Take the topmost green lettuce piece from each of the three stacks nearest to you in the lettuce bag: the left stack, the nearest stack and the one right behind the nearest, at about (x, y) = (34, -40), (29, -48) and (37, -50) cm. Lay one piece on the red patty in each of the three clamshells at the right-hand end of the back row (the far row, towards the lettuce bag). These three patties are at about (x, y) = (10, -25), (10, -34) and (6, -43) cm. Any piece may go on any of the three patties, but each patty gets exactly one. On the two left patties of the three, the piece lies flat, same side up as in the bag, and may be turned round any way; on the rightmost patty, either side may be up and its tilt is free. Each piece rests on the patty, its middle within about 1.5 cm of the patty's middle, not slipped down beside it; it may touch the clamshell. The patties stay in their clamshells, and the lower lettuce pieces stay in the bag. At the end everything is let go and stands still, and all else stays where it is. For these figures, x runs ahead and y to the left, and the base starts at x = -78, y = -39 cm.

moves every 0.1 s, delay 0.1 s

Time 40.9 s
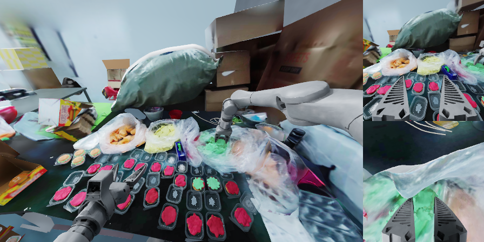C532 R581645405513597519597491478068e594536318 L444610331501535594600501499119e442557167 E500533

hold
hold
R501500501500501500495
R500501501500501500495
R499501500500500501493
R499500499500500501493
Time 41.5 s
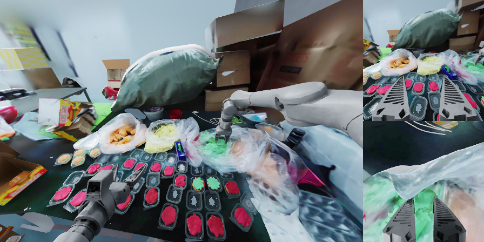C532 R581645405513597519597491478063e593537318 L444610331501535594600501499119e442557167 E500533

R501500499500500500493
R501499501500500500493
R500499502500500500493
R500500501500500500493
R499501499500500500493
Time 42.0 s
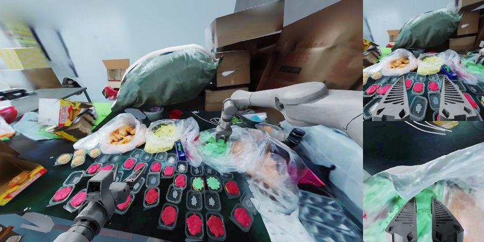C532 R581645405513597519597492477049e593537318 L444610331501535594600501499119e442557167 E500533

R500501499500500500493
R500500500500500500495
R500500500500500500493
R500500500500500500507
R499489498
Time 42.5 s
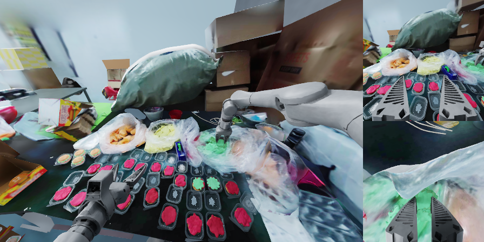C532 R581645405513597519597492478047e594536318 L444610331501535594600501499119e442557167 E500533

R498478496
R496469493
R495467488
R494477468498499502500
R494488451496498503500
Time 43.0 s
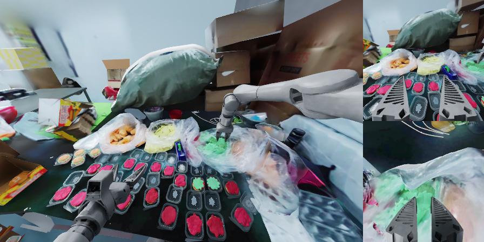C532 R579635399512598518597491479047e601529315 L444610331501535594600501499119e442557167 E500533

R494495440495498503500
R492496436495499504500
R492497434495498504500
R492498434495498504500
R493500438496498503500
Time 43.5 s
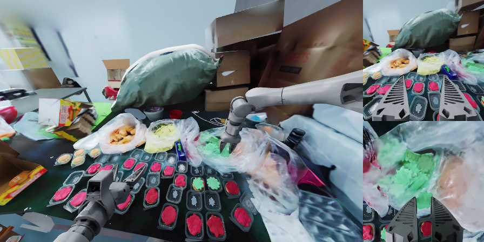C532 R575634367507599508599495484047e618522301 L444610331501535594600501499119e442557167 E500533

R494503441496499503500
R498506453496499503500
R502509463497499502500e512496480
R503508476e506491488
R500501490501499501500
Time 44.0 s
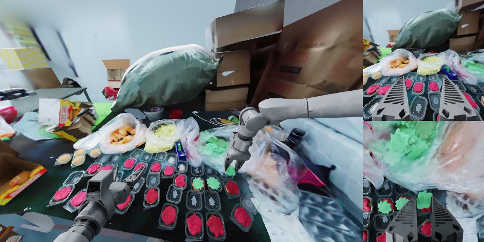C532 R573638340502600500599498487047e628522289 L444610331501535594600501499119e442557167 E500533

R500499498
Re500495500
Re499495502
R501498503
hold
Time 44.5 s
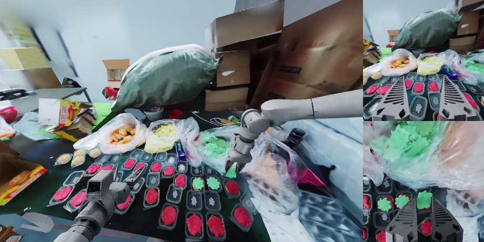C532 R573638339502600501599499488047e629520287 L444610331501535594600501499119e442557167 E500533

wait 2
R501505494
R502511486
R501517478e504498492
R501521473e504497492
R501516482
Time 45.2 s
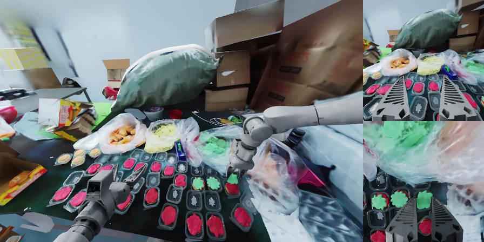C532 R575644332502600501599498487047e630521284 L444610331501535594600501499119e442557167 E500533

R500515486
R500516490
R499516491e497498506
R500514493e496496509
R500509500
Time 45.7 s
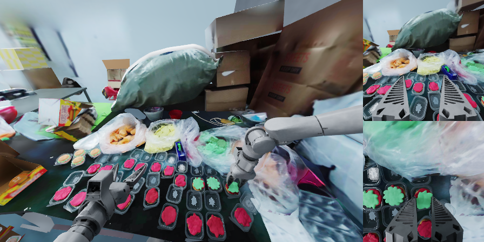C532 R575652326501600501599499487047e631522283 L444610331501535594600501499119e442557167 E500533

R501505501
R501503499
hold
hold
R500501499499500500519
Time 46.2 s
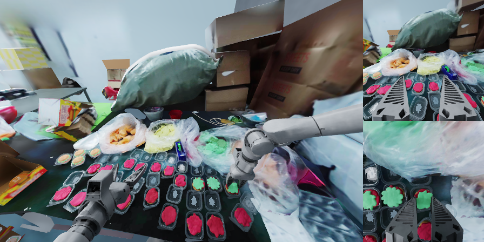C532 R575653327502600501599499487047e630521284 L444610331501535594600501499119e442557167 E500533

R500501499499500500519
R500500499500500500512
hold
hold
hold
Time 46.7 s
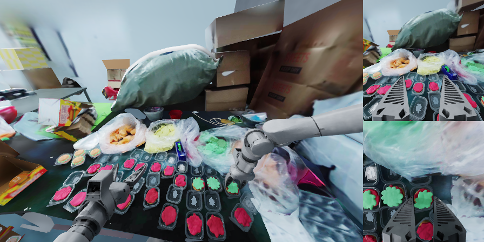C532 R575653326502600501599499487064e630521284 L444610331501535594600501499119e442557167 E500533

hold
R500489501
R500478501
R491468496
R486463493
R482464491
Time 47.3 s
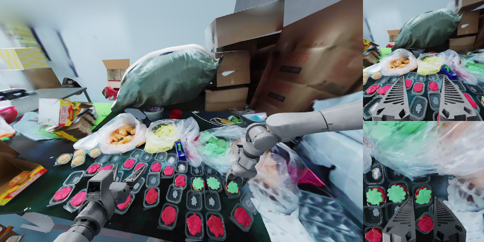C532 R574644326502600501599498487064e631518282 L444610331501535594600501499119e442557167 E500533

R481467491
R484476494e497480501
R489483497e496479503
R495490500
R497496500
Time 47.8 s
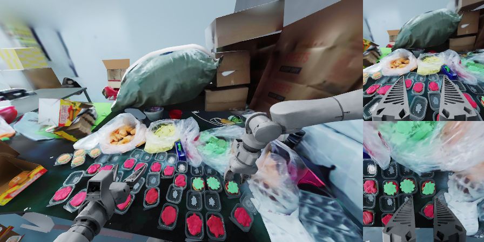C532 R567632322502600501599498487064e630511281 L444610331501535594600501499119e442557167 E500533

R498499499
R499499499
R499500499
R498500498
R499500498
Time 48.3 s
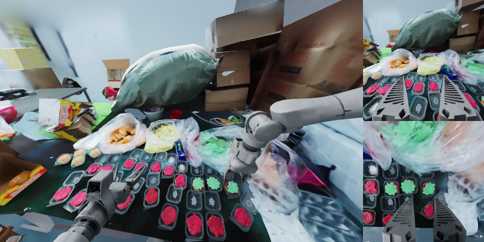C532 R567632322502600502599498487064e630510281 L444610331501535594600501499119e442557167 E500533

hold
hold
hold
hold
hold
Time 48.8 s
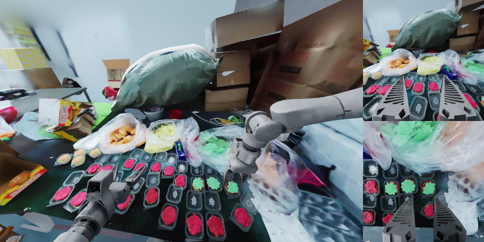C532 R567632322502600502599498487064e630510281 L444610331501535594600501499119e442557167 E500533

hold
hold
hold
hold
hold
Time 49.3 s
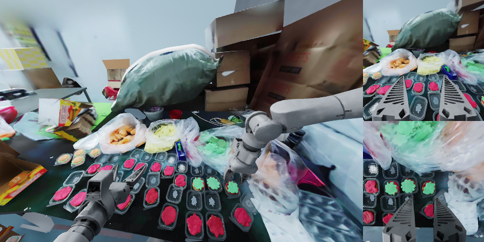C532 R567632322502600501599498487064e630510281 L444610331501535594600501499119e442557167 E500533

done
